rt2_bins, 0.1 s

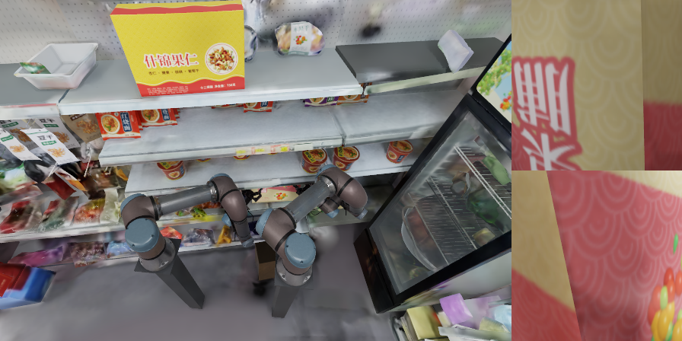R 621 -347 -414, 55 78 30, -84 53 15, 88. L 579 -86 -427, 83 -51 22, 51 86 7, 88. Camera -369 -174 851, 64 6 -77, 10 -100 0

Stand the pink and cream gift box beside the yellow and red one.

0 127 128 128 128 128 128 2 127 128 128 128 128 128 1
